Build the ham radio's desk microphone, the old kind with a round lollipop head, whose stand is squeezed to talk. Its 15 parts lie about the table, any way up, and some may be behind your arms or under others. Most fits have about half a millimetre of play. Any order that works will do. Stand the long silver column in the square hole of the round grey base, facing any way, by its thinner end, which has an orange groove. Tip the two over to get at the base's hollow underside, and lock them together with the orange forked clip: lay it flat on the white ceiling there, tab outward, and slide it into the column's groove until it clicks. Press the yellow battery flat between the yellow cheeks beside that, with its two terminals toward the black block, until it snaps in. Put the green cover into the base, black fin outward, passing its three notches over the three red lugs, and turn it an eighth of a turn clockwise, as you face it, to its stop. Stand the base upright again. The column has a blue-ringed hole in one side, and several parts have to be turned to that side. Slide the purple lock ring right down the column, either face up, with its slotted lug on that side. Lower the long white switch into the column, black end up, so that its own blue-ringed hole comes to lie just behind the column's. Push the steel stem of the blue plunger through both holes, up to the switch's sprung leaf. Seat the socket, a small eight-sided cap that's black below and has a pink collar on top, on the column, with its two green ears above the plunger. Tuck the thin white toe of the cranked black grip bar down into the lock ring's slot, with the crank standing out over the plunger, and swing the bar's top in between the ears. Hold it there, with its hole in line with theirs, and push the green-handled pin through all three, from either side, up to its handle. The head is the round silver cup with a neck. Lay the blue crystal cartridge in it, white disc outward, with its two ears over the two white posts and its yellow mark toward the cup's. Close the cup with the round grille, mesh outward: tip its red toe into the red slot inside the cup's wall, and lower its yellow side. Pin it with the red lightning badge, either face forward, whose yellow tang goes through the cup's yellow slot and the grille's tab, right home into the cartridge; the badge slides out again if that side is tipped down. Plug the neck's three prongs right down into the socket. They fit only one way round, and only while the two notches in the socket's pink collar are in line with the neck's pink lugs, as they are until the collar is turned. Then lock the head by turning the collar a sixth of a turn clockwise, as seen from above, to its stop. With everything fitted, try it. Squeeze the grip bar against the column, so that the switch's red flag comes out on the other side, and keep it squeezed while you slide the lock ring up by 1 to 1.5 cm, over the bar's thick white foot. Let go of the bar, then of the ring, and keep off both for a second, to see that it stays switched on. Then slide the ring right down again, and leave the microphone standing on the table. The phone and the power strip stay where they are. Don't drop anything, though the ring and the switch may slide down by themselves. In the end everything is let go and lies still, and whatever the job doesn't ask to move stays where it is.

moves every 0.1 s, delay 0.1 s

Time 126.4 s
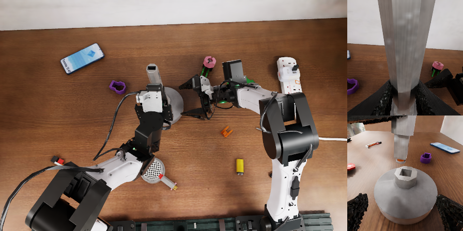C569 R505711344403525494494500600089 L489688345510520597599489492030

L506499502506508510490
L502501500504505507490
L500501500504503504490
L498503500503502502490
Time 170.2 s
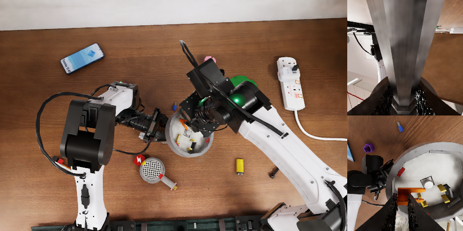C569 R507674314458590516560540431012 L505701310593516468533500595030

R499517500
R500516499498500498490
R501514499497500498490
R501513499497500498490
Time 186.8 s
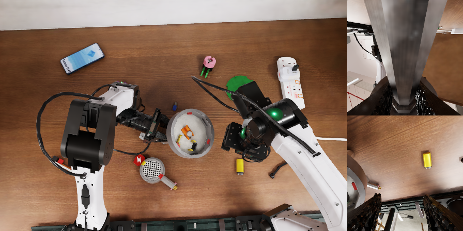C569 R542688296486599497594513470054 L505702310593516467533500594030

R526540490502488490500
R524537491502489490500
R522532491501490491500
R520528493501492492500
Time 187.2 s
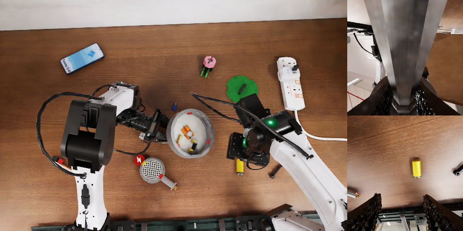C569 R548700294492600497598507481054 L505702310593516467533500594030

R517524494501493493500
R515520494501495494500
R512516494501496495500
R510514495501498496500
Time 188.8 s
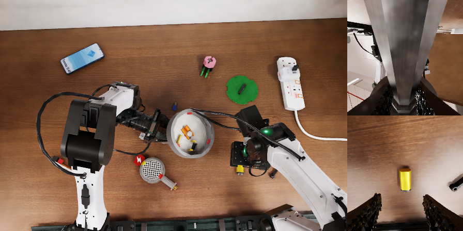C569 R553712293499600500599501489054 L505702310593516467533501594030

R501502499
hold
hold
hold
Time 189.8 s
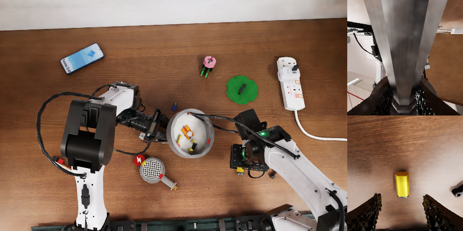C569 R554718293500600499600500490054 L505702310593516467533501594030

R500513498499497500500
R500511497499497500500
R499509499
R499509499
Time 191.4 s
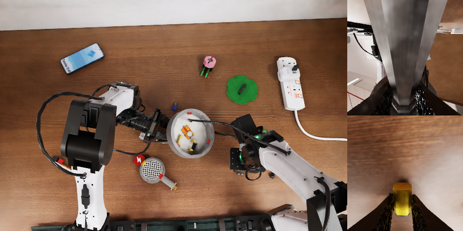C569 R554726292500600499600500493021 L505702310593516467533501594030

R499499500500500501489
R499499501500500501489
R499499501
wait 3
R495480507504499501490
R491460512507497502490
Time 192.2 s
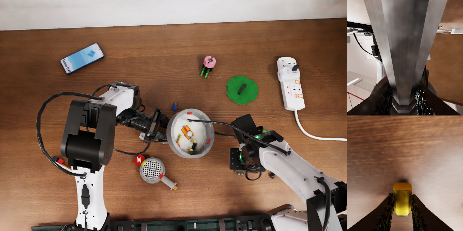C569 R554726292500600498600499494021 L505702310593516467533501594030

R486445514509493504490
R482439514511488505490
R481443507509485505490
R481445505508483505490
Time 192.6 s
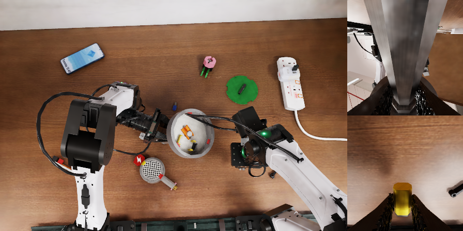C569 R551708294498600504600502502021 L505702310593516467533501594030

R479443504508482505490
R477441505509480505490
R475442506508478506490
R474444506507477505490
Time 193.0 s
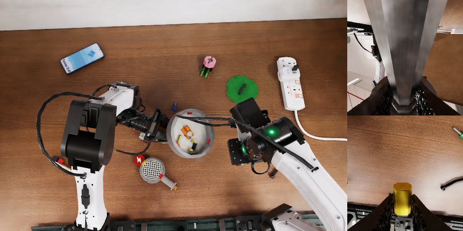C569 R546693295494600508598504519021 L505702310593516467533501594030

R473448505508476506490
R473453504508476506490
R474459502508476506490
R473463502508475506490
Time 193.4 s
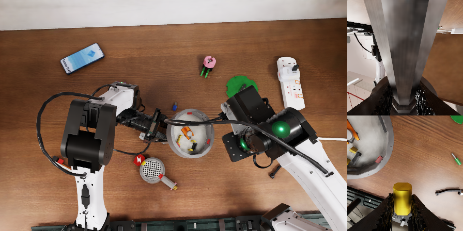C569 R538675297485598515590507544021 L505702310593516467533501594030

R473472501507475505490
R474478501507475505490
R475490498506475504490
R476499497505475504490
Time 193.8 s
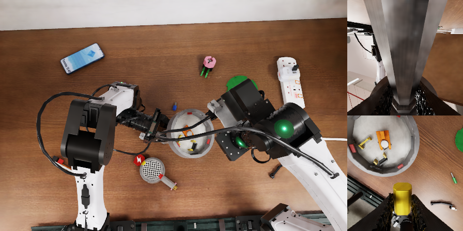C569 R532669298478596517578507562021 L505702310593516467533501594030

R474503499506474505490
R474507499506474505490
R474513497506474505490
R474516496505474505490
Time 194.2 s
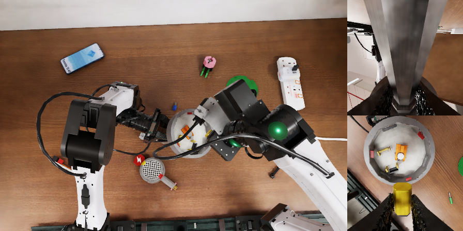C569 R525669300469593519561504579021 L505702310593516467533501594030

R482512494503481503490
R484511494502484503490
R485512495502486503490
R485513495502487503490
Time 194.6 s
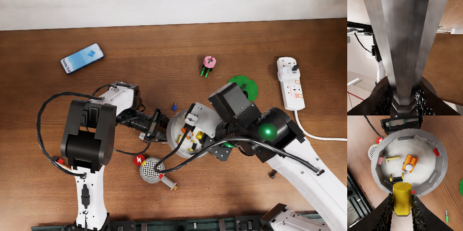C569 R519673301462591518546501589021 L505702310593516467533501594030

R487512494501488502490
R488510494500490502490
R491507494499493501490
R491507495499495501490
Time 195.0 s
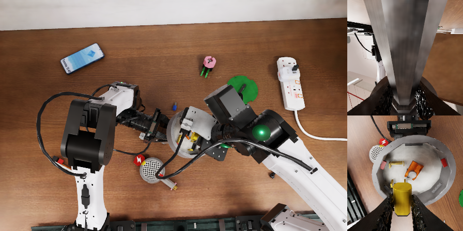C569 R517675301459590517537499593021 L505702310593516467533501594030

R490507497500496502490
R490509497500497502490
R491509496499497501490
R493507495498498501490
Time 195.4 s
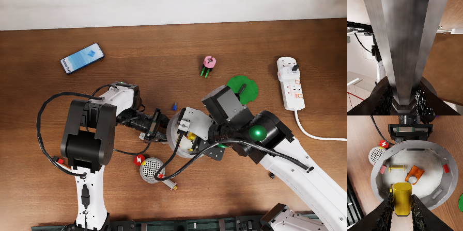C569 R515677302458589518535498594021 L505702310593516467533501594030

R495505495
R496504495
R496503495
R496503495
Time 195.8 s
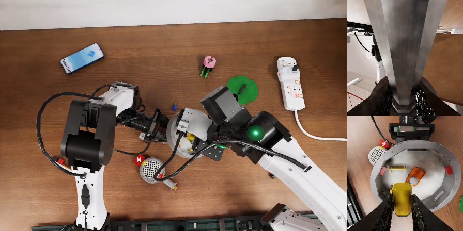C569 R514677301458589517535498594022 L505702310593516467533501594030

R496502496
R497501497
R498501498
hold
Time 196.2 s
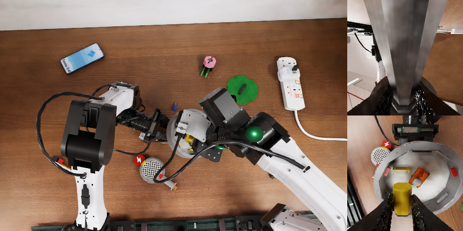C569 R513678300457589516533499594022 L505702310593516467533501594030

hold
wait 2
R497497503500500499490
R493494506501500499490
R493497506501500497490
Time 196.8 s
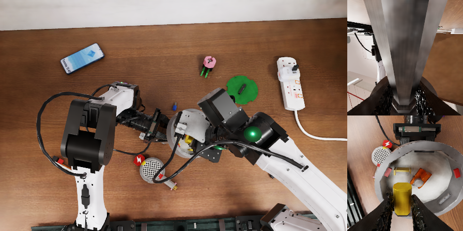C569 R513679300457589514533500595022 L505702310593516467533501594030

R494496505502501497490
R498495505502501497490
R499497506502502496490
R500497507502502496490
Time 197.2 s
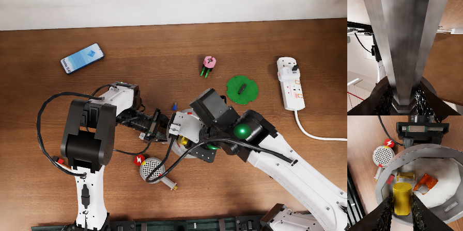C569 R511681300459591512531502595022 L505702310593516467533501594030

R500497506502502496490
R502498505502501497490
R503497504502501497490
R504497504502501497490
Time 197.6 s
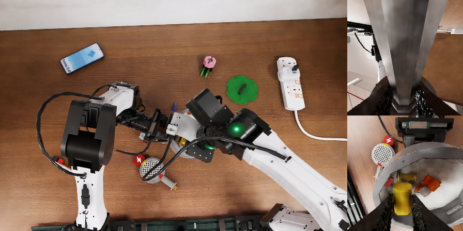C569 R510683300462592511531502595022 L505702310593516467533501594030

R503497504502501498490
R503496504
R503496503
R503496503
R503496503
R502496503
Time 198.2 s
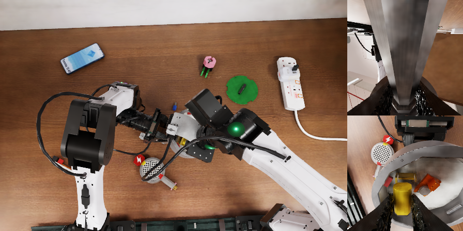C569 R511683300463592511532502595022 L505702310593516467533501594030

R501495504
R500495503
R500497502
hold
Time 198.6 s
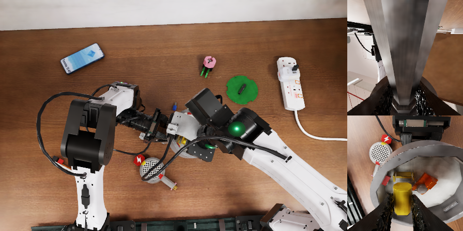C569 R511682301464592512532500595022 L505702310593516467533501594030

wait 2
R499500500
R499501501
R498503501
R498504501
R497505501
R496505501
R495506501500500501490
R494506501501500503490
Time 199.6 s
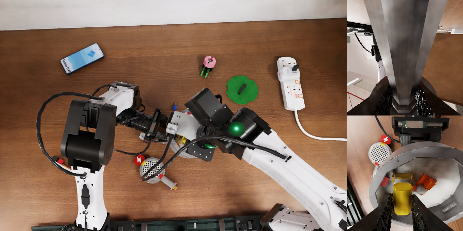C569 R511682301464592513532499595021 L505702310593516467533501594030

R495508501501500505490
R498511498500500506490
R500514496499500505490
R500516496
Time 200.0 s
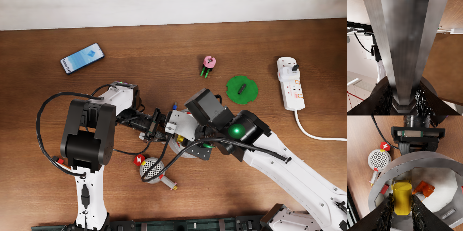C569 R508682302458589517532497595021 L505702310593516467533501594030

R500516496
R501516496497500500490
R501516495496500500490
R501516495496500499490
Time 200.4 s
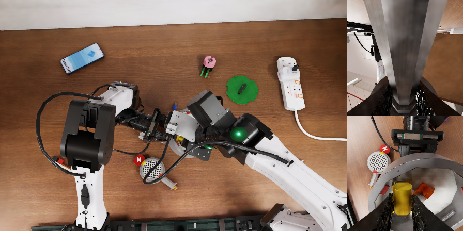C569 R508682303456588518532497595021 L505702310593516468533501595030

R502516495496500499490
R502516495496500499490
R502516495495500499490
R502516495495500498490
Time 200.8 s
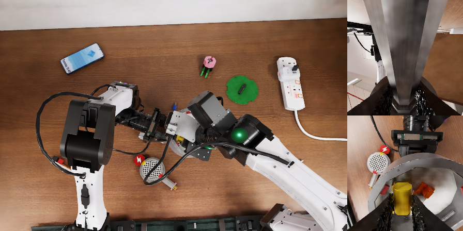C569 R508682303456588518532496595021 L505702310593516468533500595030

R502516495495500498490
R502516495496500498490
R502516495495500498490
R502515495495500498490
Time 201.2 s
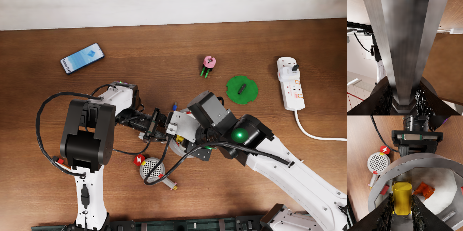C569 R508682303455587518532496595021 L505702310593516468533500595030

R502515495495500498490
R502515495495500498490
R502515495496500498490
R502515495496500497490
R502505498497501499490
R502494501499501500490
R504493500
R505491498498500499490
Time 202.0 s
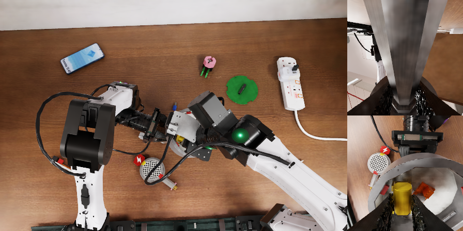C569 R508682302455587518532497595021 L505702310593516468533500595030

R506489498
R506486500
R503482502
R503479502502500502490
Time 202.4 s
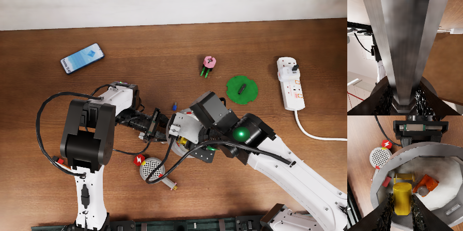C569 R510683301458590514533500595021 L505702310593516468533500594030

R502483501
R500488501502499502490
R500490501
R500490501
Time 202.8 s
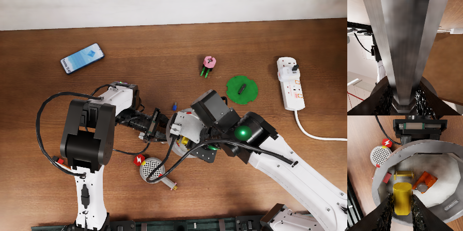C569 R511682300459590514533500594021 L505702310593516468533500594030

R500489501
R500490501
R500490501
R500490501
R499490501
R499491501
R499493500
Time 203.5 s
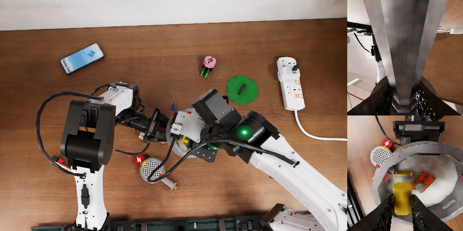C569 R511681301458590515532500595021 L505702310593516468533500594030

R500497500
hold
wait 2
R500503500499500497490
R499505500498500495490
